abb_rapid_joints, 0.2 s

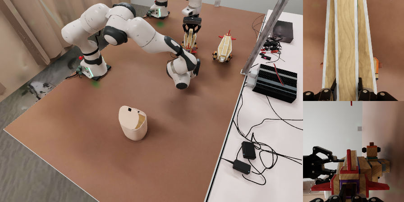R joints -7 59 22 -89 69 100 -53, 559 -141 113, -27 96 -3, 2 -3 -100, 13. L joints -56 37 12 -87 -8 123 35, 507 31 147, 1 -1 -100, -96 -27 -1, 32. Camera 861 -1146 848, -33 52 -78, 87 50 -3
T_ROB_R: MoveAbsJ [-6.9,58.7,22.1,-89.4,68.9,100.0,-53.0], vmax, fine, tool0;
T_ROB_R: g_MoveTo 12.9;
T_ROB_L: MoveAbsJ [-55.5,36.7,12.4,-87.0,-8.3,122.8,34.9], vmax, fine, tool0;
T_ROB_L: g_MoveTo 32.3;

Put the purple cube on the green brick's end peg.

T_ROB_R: g_MoveTo 2.8;
T_ROB_L: MoveAbsJ [-55.4,36.8,12.3,-86.8,-8.3,122.5,34.9], vmax, fine, tool0;
T_ROB_L: g_MoveTo 0.1;
